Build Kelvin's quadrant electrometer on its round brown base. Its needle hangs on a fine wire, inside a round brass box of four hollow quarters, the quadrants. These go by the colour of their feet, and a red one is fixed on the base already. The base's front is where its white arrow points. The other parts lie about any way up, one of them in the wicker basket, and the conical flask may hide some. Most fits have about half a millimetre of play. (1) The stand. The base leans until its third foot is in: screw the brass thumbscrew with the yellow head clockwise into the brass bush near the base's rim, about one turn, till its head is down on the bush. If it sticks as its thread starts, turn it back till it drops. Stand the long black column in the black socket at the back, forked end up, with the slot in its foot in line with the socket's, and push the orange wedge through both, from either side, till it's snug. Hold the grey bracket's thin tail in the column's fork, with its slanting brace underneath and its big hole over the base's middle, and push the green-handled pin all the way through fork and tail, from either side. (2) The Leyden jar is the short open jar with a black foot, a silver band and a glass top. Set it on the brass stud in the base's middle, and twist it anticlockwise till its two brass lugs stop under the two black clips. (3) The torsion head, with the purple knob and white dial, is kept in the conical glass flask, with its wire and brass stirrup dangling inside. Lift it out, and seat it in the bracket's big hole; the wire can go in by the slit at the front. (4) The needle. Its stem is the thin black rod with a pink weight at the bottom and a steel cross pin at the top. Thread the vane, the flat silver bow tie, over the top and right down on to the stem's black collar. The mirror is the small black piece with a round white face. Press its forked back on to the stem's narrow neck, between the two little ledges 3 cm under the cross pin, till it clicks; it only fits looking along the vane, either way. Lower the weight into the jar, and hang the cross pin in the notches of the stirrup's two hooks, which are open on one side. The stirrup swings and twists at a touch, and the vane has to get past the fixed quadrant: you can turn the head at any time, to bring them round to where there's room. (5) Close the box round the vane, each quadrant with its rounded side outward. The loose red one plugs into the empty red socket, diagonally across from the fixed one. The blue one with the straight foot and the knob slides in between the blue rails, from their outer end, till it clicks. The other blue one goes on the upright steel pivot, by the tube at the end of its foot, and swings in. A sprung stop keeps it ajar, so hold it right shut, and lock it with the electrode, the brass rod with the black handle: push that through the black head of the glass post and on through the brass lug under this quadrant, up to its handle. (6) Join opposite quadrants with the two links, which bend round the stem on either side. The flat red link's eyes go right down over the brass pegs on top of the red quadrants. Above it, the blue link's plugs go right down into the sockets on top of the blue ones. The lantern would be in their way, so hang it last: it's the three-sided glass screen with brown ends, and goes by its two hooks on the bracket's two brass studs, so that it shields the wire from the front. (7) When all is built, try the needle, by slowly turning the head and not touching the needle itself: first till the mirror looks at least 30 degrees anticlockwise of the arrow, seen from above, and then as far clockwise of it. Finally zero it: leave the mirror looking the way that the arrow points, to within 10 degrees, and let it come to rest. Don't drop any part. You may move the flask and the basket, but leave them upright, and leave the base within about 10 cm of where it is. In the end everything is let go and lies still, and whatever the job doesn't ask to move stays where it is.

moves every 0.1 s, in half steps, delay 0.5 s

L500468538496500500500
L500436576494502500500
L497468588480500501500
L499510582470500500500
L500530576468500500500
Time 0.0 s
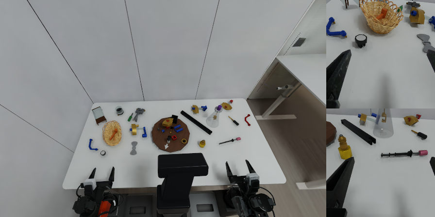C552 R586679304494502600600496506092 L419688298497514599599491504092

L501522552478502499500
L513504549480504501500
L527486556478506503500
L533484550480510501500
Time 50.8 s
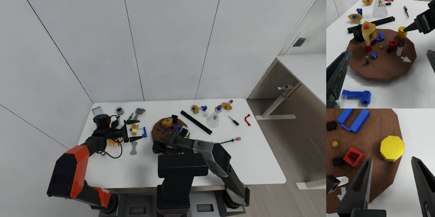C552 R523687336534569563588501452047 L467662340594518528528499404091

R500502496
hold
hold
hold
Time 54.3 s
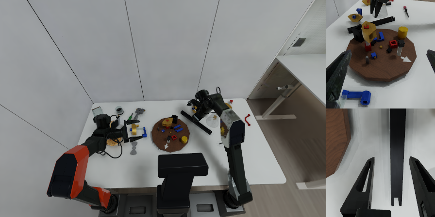C552 R546693377482596521574499567041 L467662340594518528528499404091

R506512506
R506506504
R506502502
R506502502
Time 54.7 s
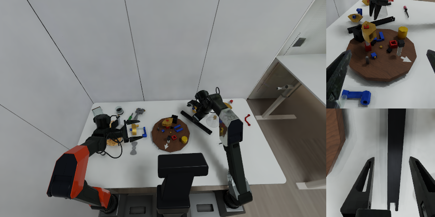C552 R547697378481596519571500570041 L467662340594518528528499404091

R504502502
R504500504
R504500502
hold
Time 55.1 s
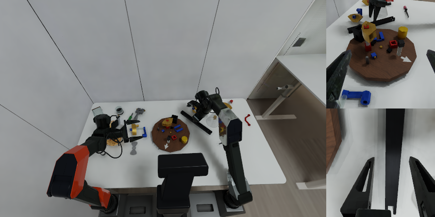C552 R547698379481597518571501571041 L467662340594518528528499404091

hold
hold
hold
R498512504
R496524508
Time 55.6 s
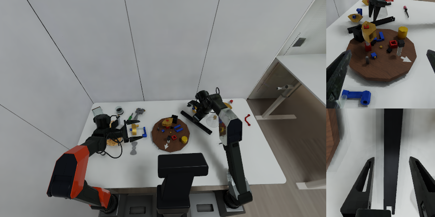C552 R547698379481596518570500571041 L467662340594518528528499404091

R496528504
R496526502
R496522500
R494518502
R496516500
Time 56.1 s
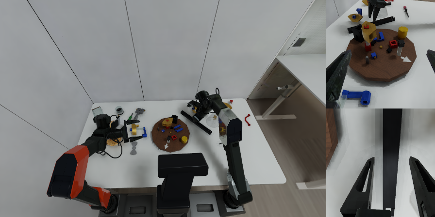C552 R547700380481596519570500571041 L467662340594518528528499404091

R496516500
R496518500
R494514500
R496510498
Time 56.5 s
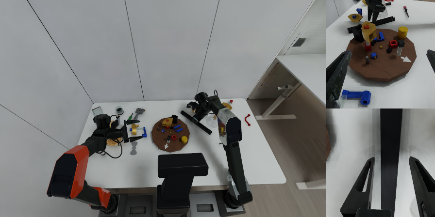C552 R547704381481596519570500571041 L467662340594518528528499404091

R496506498
R496504498498500498460
R496502498498500498460
R494502500500500498474
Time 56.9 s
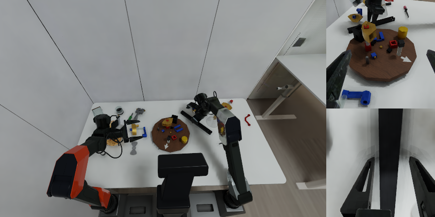C552 R547706381481596519570500571041 L467662340594518528528499404091

R496502500500500500479
R496502500500500500479
R498502500500500500479
hold
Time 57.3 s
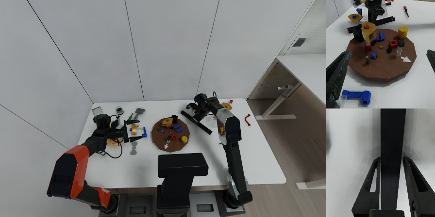C552 R547707381481596518570501571024 L467662340594518528528499404091

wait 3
R500484500
R500468500
R500456500
R502448506
R502462506
R502482506
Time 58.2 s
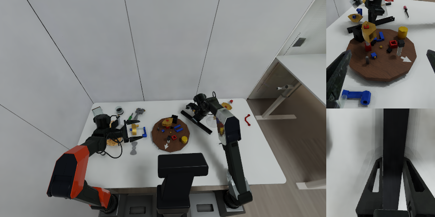C552 R546707381482597518570500571022 L467662340594518528528499404091

R504492502
R504490502
R504486502
R504486502
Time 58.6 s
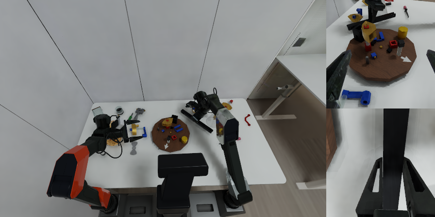C552 R546701380482597516570501572022 L467662340594518528528499404091

R504488502
R504490502
R502492500
R502496500
